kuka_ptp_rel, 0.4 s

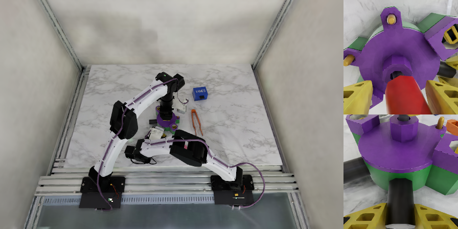R joints 76 138 94 -61 64 106, 248 41 26, 84 -34 -43, -37 -93 0, 26. L joints -40 136 131 -87 2 53, 334 3 92, -7 0 -100, -99 8 7, 51. Camera -171 -4 943, 51 -2 -86, -1 -100 1

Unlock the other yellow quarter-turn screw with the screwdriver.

R: GRIP(0.0)
L: PTP_REL {A1 -0.63, A2 -0.86, A3 -1.74, A4 1.54, A5 -1.46, A6 5.17}
L: GRIP(51.6)
